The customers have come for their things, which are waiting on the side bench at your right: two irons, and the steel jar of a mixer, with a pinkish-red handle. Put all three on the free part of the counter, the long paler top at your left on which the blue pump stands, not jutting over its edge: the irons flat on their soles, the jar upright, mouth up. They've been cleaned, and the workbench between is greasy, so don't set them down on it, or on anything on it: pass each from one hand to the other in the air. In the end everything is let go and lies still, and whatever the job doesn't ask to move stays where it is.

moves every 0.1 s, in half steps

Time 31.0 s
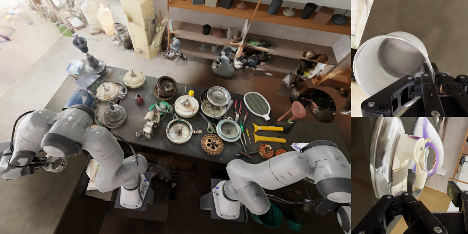C560 R740754289534548581504414550054e642642285 L311759312510599503404510474006e410639317

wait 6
L500512498
L500522498
L498526500
L498520502
L498514502
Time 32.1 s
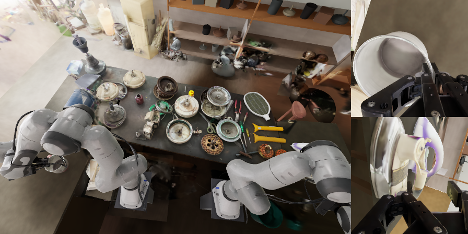C560 R740754289534548581504414550054e642642285 L310763311510599502404510474006e408640320

L498516500
L498518500
L500518500
L500510500
L500504500
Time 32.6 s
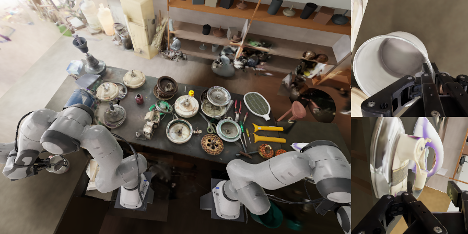C560 R740754289534548581504414550054e642642285 L311766311510599502404510474006e407641321

hold
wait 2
L498508502
L498514500
L500516498
L500514500
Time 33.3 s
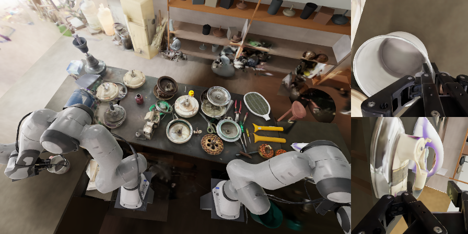C560 R740754289534548581504414550054e642642285 L310768311510599503404510474006e406642321

L500512502
L498514500
L500516498
L500500500
L500500500
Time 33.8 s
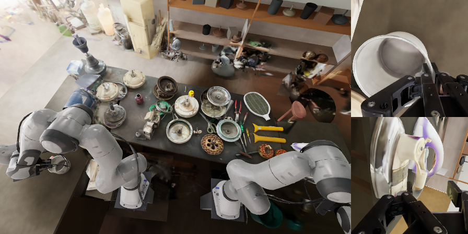C560 R740754289534548581504414550054e642642285 L310770311510599503404510474006e405643322

hold
hold
R514514523 L500500500500500500536
R527528544 L500498500500500500536
R534538554 L500498500500500500533
R527532548 L502486498500500500524
